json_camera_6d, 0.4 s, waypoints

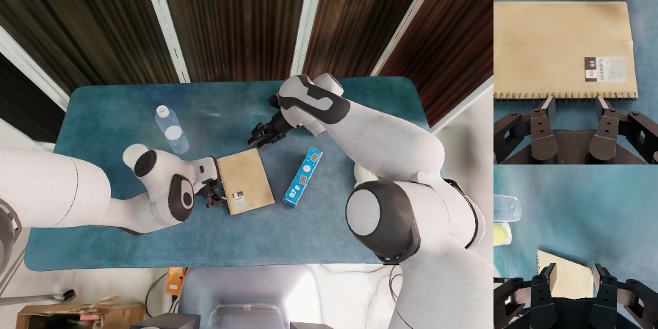R 35 -77 941, -67 49 56, 69 11 72, 45. L -89 89 883, 44 28 85, 26 87 -42, 50. Camera 869, -2 -41 -91
{"right": {"position": [0.035, -0.077, 0.941], "rotation": [-0.292, -0.866, 0.407, 0.687, 0.106, 0.719], "gripper": 0.045}, "left": {"position": [-0.089, 0.089, 0.883], "rotation": [0.860, -0.409, -0.304, 0.264, 0.868, -0.421], "gripper": 0.050}}

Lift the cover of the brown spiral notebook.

{"right": {"position": [0.034, -0.074, 0.953], "rotation": [-0.274, -0.874, 0.402, 0.695, 0.109, 0.711], "gripper": 0.045}, "left": {"position": [-0.088, 0.088, 0.894], "rotation": [0.866, -0.399, -0.301, 0.264, 0.877, -0.401], "gripper": 0.050}}
